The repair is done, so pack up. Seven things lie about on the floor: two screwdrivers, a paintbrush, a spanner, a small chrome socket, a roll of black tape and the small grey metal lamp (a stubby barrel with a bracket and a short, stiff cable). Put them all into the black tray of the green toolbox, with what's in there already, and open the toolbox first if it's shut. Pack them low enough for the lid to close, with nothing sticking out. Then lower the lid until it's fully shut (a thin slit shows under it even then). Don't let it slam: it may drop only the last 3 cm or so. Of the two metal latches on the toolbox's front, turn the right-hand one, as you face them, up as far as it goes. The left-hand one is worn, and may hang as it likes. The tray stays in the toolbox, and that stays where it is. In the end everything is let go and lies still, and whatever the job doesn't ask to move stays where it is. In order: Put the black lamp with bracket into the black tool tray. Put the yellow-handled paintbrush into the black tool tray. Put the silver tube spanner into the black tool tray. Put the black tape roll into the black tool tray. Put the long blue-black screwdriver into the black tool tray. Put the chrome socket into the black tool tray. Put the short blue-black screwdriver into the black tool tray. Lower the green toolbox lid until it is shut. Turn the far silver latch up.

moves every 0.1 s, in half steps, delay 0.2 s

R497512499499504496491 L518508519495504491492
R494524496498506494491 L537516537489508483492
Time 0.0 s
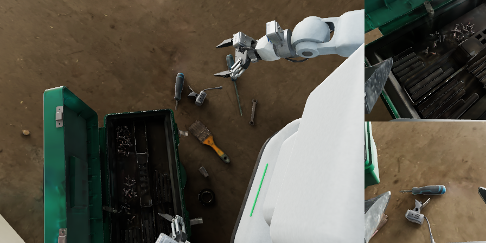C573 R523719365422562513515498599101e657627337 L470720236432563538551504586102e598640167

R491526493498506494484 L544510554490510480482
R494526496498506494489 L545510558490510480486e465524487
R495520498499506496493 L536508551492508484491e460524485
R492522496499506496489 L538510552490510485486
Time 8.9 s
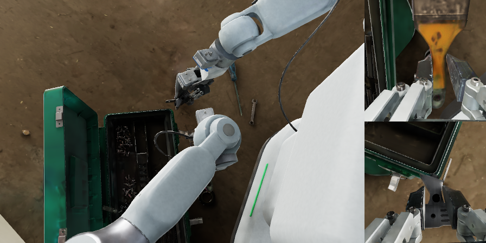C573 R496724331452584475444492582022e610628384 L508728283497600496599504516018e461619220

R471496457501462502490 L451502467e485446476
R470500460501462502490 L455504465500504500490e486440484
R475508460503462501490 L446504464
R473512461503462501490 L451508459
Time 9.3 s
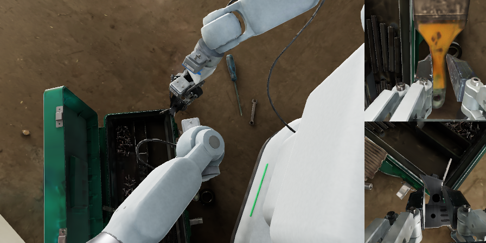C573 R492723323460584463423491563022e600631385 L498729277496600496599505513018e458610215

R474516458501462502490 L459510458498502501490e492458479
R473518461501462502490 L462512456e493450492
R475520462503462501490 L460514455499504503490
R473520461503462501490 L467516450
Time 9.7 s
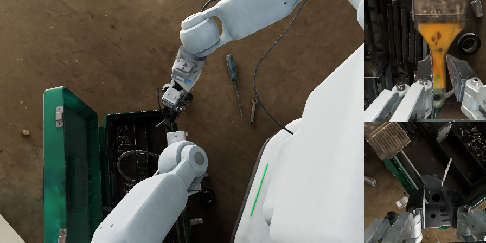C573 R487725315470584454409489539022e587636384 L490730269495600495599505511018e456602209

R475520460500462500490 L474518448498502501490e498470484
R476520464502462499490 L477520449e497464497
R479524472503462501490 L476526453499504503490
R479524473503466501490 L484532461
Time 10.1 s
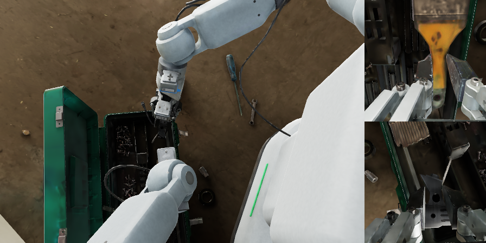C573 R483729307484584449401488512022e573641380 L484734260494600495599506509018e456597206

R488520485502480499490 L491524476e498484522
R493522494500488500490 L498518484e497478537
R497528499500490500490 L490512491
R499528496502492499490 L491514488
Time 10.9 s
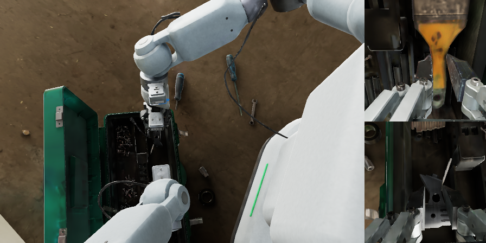C573 R480737304494585447401487490022e560644375 L481741253493600494599507508018e455592212

R496516495500494500490 L496508495
R499514498 L500508496e500496517
R499508498 L501506497e500494517
R499504496
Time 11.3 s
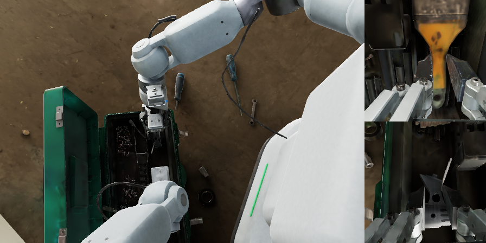C573 R480740304496585447402487487022e558645373 L480742252493600494599507509018e455591214

R500502494
R500500496
R500500496
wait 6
R500500500500498500514 L500500500500502500514
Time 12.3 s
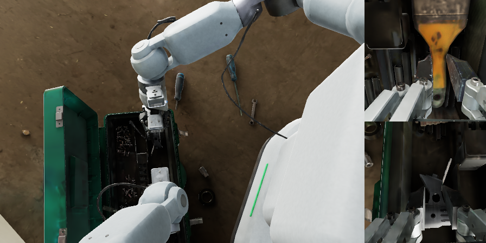C573 R480740304496585447402487486022e557645373 L480743252493600494599507508018e455591216

R500500500500498500510 L500500500500502500510
R501500502500500500508 L502498499500502500508
hold
R512472508 L508478504
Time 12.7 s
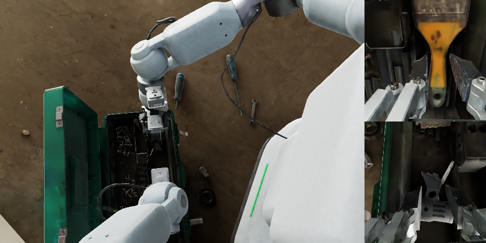C573 R480740303496585447402487486031e558644374 L480743251493600494599507508027e455590215

R524444512 L512458504
R540444521502502499500 L520454508
R551456524502504499500 L527460509
R565468525 L531464508e502474512
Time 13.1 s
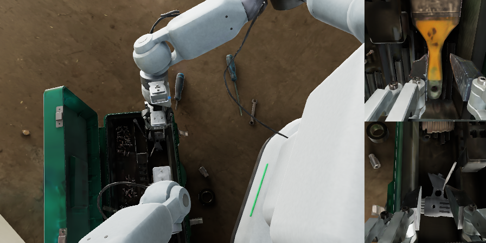C573 R484732306496585448402487487031e562642377 L482737252493600494599507508027e456587216

R543482512 L519478506e501480515
R539502513502506499500 L522480507500502500507
R551516522504514499500 L532478505499502498507
R568524534506516493500 L543472512501504497505
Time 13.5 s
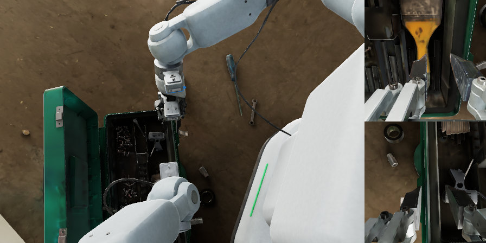C573 R493729309495586449401488489031e572637383 L486732253493600494599507508028e456583217

R546514519503508497500 L528480507
R540516517503508497500 L533492509499504498513
R550526524505512496500 L540498511497504499513
R563536532507516495500e559490504 L554500514499506496509
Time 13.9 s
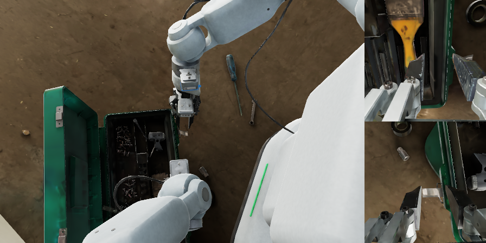C573 R503732314493587452400491498031e582634385 L492728254494600494600506506036e456583219

R545524517503510497500e540496500 L540500509500504496500e499526503
R544522516501508497495 L537506508499504496514e498534501
R545526524504508499495 L542514510499506496514
R565536531504510494500 L552516513499508496510
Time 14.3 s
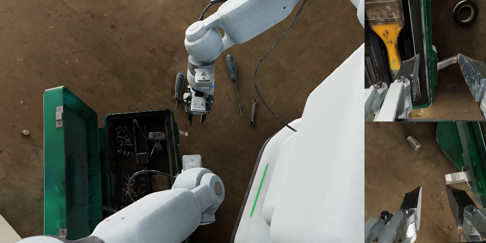C573 R512738319491589455400492506030e590632386 L500729256495600493600505503048e456587224

R545524517503506497500 L531510508
R547524519501506497500 L529516509499504496512e501540502
R553528521502506499500 L532524512499504496512e503550503
R571536529502506495500 L541528513499504496509
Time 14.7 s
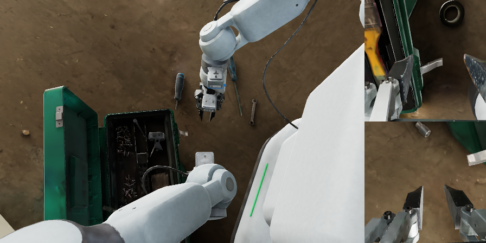C573 R521743324490590458401494511027e596629387 L507731258497600491600503498061e457594227

R547524519 L527518509
R546522519501504497500 L518526508499504498508
R551528524 L517538511499504498507e508552499
R571534529501504497500 L523546511499504496505e510562498
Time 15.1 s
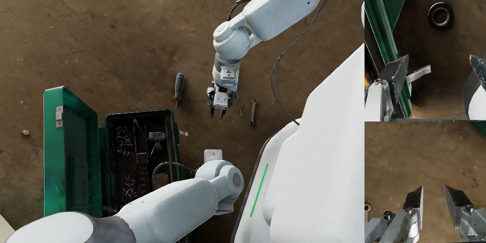C573 R531748328489591459401495514027e601625388 L513736260498600491600501495071e458602229

R548524521 L516530509
R549524522 L508532510
R554528525502502499500 L506540511499502498500
R573536535e528488496 L507550508
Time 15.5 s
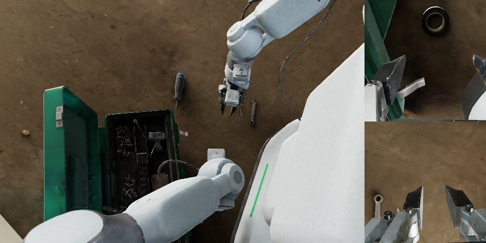C573 R540753332489591459401495516027e606622388 L516744262500600490600500493075e460610230

R550524520e521496494 L501534504e509536497
R544522522 L501534504498502501500e510538492
R550526526502502499500 L501542508
R566534533 L502548510499502498500
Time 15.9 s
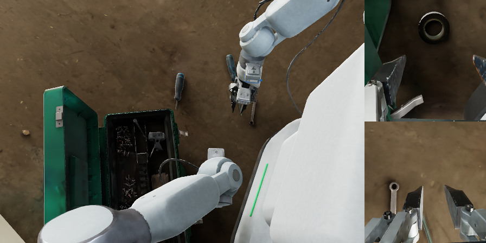C573 R550758336489591460401495516027e609621387 L516751263500599489600499492075e462616232

R551524522501502497500 L502534506
R541518519 L497528503
R537518518 L500526504
R539518518501502497500 L499526503
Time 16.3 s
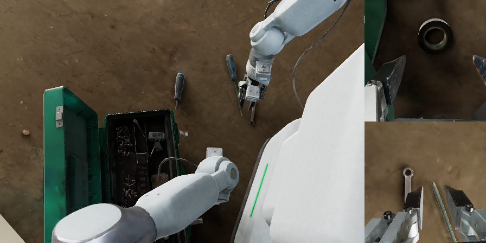C573 R559763341489591461402496518027e611619387 L516759265501599489600498491075e464621232

R532514516 L501522502e508520493
R526510512 L502518499e505518492
R521510509 L503512501
R518508508 L501510502
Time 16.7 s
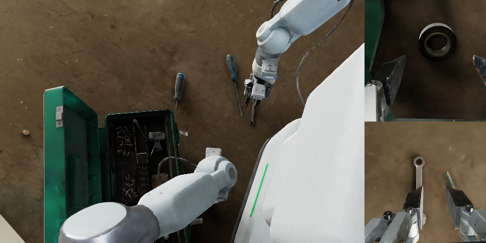C573 R565766343489592462402496519027e612619387 L516763265500599489600498491075e465624233

R518508508 L501510504
R517506506 L503510503
R518508508 L503510501
R515506505 L502508499
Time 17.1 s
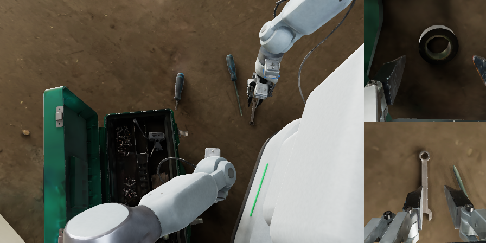C573 R567768344489592462402496519027e612619387 L516765266501599489600498491075e466626232

R510504505 L502504499
R506500500
hold
hold
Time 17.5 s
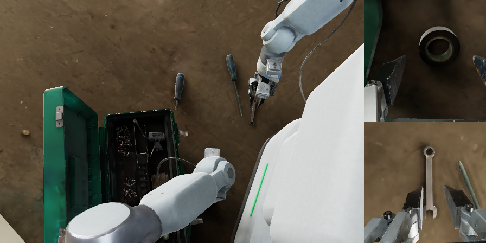C573 R569768345489592462402496519027e612619387 L516766266501599489600498491076e466626233

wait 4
R499504498500502500500 L500506500
R499508498 L501512497
R500510496 L500516496
R500512494500504500500 L500516496
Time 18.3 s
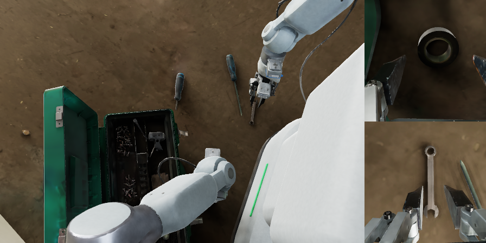C573 R569769345489592462402497519027e613619387 L516767266501599489600498491076e466627233

R500512494 L499514498
R500512494 L500514496
R498512494500504500500 L500514496
R499512496 L500514496
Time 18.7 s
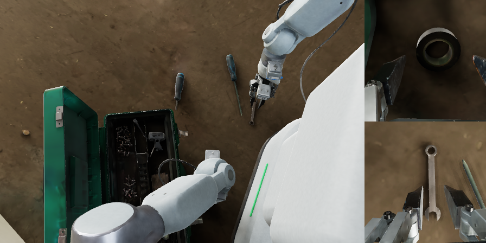C573 R569770344489592462402496520027e613620386 L516770265501599489600498491076e467629233

R500512496 L499514498
R500512494 L499514498e507516489
R500512494499502498500 L500516496e506516487
R500510496 L500512496
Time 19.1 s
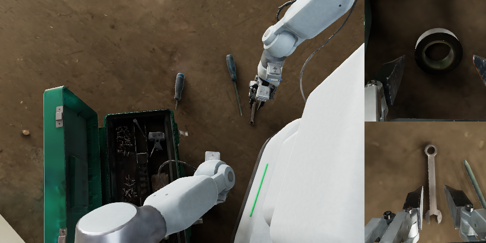C573 R569772343488592462402496522027e612622385 L517773265501599489600498490076e468631233

R499512498 L497510499
R497514497 L497512499
R497512497 L497512499
R497512497 L499512498
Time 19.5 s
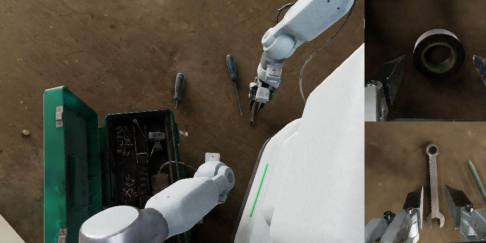C573 R570774343489592462403497523027e612624385 L517775264501599489600498491076e469633232

R496514500 L498514501
R495514498 L500512500
R500500500 L500500500
L500500500
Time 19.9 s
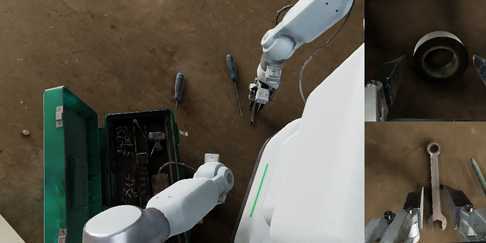C573 R570776343489592462403497522026e612625384 L517777264501599489600498491076e470634232

hold
hold
R501500502500500500474 L500500500500500500460
R500498500500500500474 L500498500500500500460
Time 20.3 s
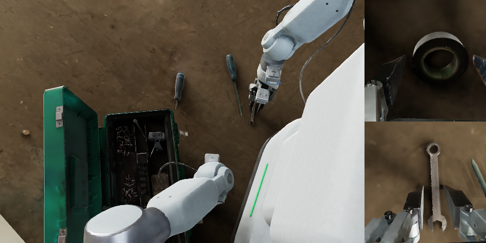C573 R570776343489592462403497522026e612625384 L517777264501599489600498491076e470635232

R500498500500500500484 L500498500500500500460
R500500500500500500492 L506500500499500498460
R500500500500500500492 L504498500499500498460
R500500500500500500492 L504498499499500498460
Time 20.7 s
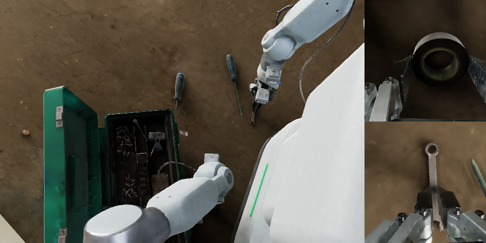C573 R570775343489592462403497522008e612625385 L516777264500599489600499491058e470634232

R492460496 L500460496e483482478
R487422494 L497422491e469456467
R468396484499492503492 L485396488501486504490
R452390469498486505492 L482388481500476506490
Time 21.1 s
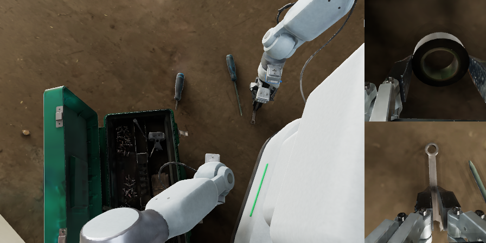C573 R570768343489592463403498523008e613620386 L516770263501599488600498491058e468631229

R457428476496492506492 L491430488501484502490
R476472488 L501474502
R499498496 L499496503
L496498501
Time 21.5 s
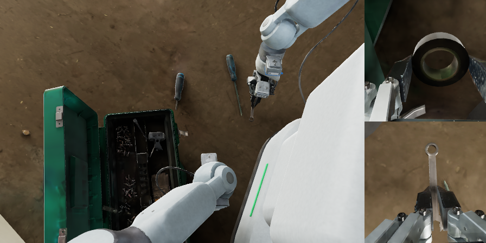C573 R564755340489591461402496517008e613610389 L514757260500599488600500502058e463623222

L496498501
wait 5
R474488486500496500492 L494480500
R450478474501494502492 L487460499
R445480473500496504492 L489464500
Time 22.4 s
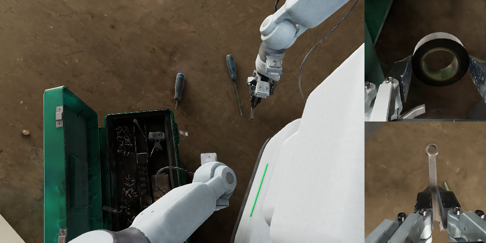C573 R564754339491592461401497516008e613611389 L514755260500599488600500502058e462622221

R448480475500496504492 L493466498500498500490e488460515
R443478474501494502492 L492462496e487452518
R427470463500494504492 L484456497
R448480475 L492470496
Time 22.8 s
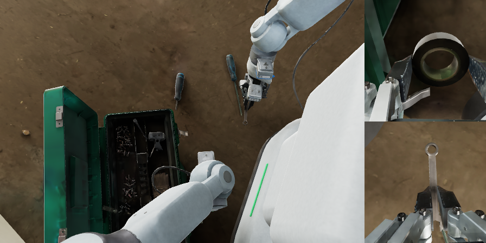C573 R554750334491591460401496513008e611613389 L511747260500599488600501503058e460615221

R451482478501496504492 L490468495498498501490
R446480475501494502492 L485460495498496501490e491454503
R427472463500494504492 L478454498501496502490e490442502
R449480478 L485470495
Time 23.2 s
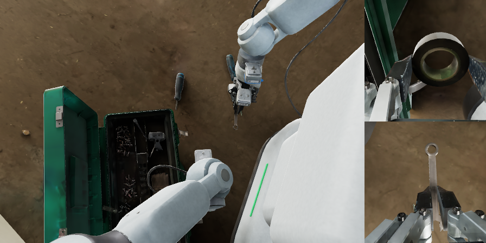C573 R544746329491591460401495510008e608618389 L508740259500599488600501505058e458608221

R449482478500496504492 L484472491498496501490
R442482477 L479466489497492499490
R424476468500496504492e473548484 L468458495498492501490e495440493
R448484481e483534489 L480472497e497450510
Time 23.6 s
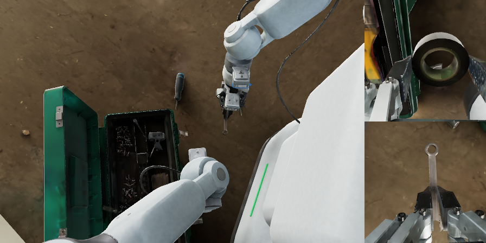C573 R536743324491591460400494507008e605623388 L505734258499599487600502508058e456600220

R450486480501498504492 L472482493499494503490
R445486478503496501492 L464484483499490503490
R426478468499494503492 L451482484499486503490
R451488482 L470488488498492501490e501460504
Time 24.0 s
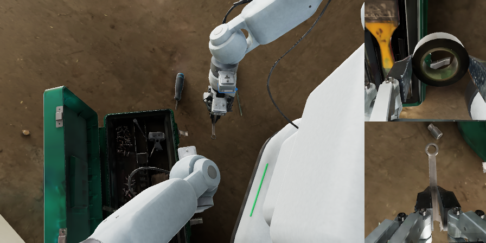C573 R523739319491591460400492504008e599630386 L498728257499599487599503514058e456590218

R450490486 L466494489499490503490e502460512
R444488480503498501492 L457496486499488503490
R425482470500496504492 L447496483497484503490
R451490482 L464498488497490503490
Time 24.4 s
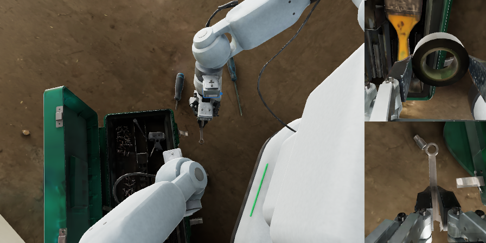C573 R513736314492591460400492502008e591636383 L491726254499599487598504522058e456584216

R452492486501498502492 L464502490499490503490e503474508
R444490480 L458504484499486503490e504472505
R427482470501496502492 L442502481498484505490
R453490483e463524480 L464502488499490503490
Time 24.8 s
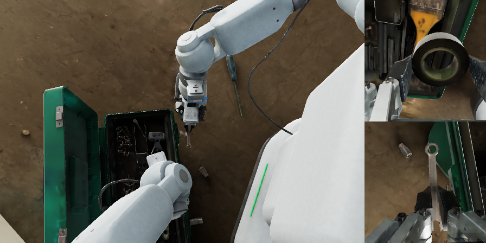C573 R502734310491591459400491500008e583641380 L483726252499599486595506530058e456580213

R452490486501498502492e463520480 L464504488499490503490
R443488479 L458506486499486503490e503484501
R426482472501496502492 L444506482497484503490e503480503
R451490484 L459504487497490503490
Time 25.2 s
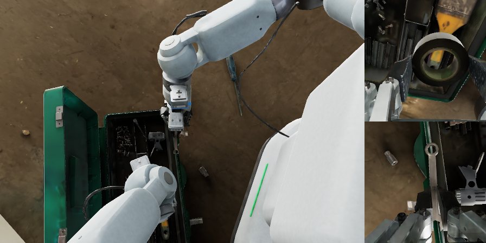C573 R491732305492591459401490498008e573646376 L475726249498599486592507539058e456577212

R452492486 L461504487499490503490
R446490480501498502492 L458506484499486503490
R429482469500496504492 L446506480497482503490e502490499
R453490483e450490491 L465504487499488503490e502488512
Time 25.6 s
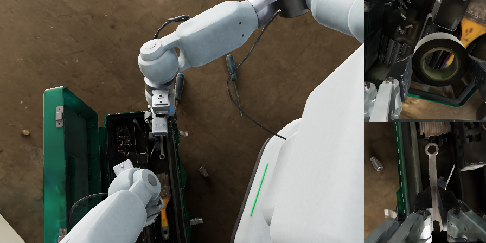C573 R481729301492591459401489496008e563647373 L467727246498599484588509546058e457575211

R453494483e446488488 L466508483499490503490
R443496479502496499492 L469512473499488503490
R430490466 L462516467497484503490
R453494481 L480512475496488501490
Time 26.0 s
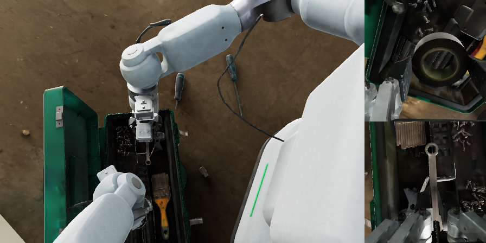C573 R470727296493591458401489493008e552647369 L459728243497599484584511553058e457574210

R462514478501498502492 L485518476498490501490
R461532465 L486526469498490501490e497512499
R457532452501496502492e446498458 L484530463498488501490e497514499
R469522475e462490478 L491520476498492501490
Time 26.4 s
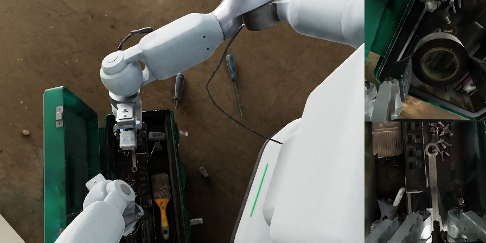C573 R461729290493590458401488491008e543647363 L456731238498599483579512560058e457576208

R482526492 L500520483
R488532492 L505522485
R493532486 L506524483
R496528489500498500492 L505520485498498501490
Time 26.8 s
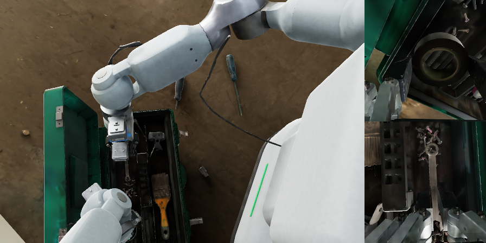C573 R457734286492591458401487490008e537647358 L455735234498598482577513562058e456578208

R497524492 L504516488
R497520492 L504514488
R497518492 L502512489
R497516492 L503512490500498500490
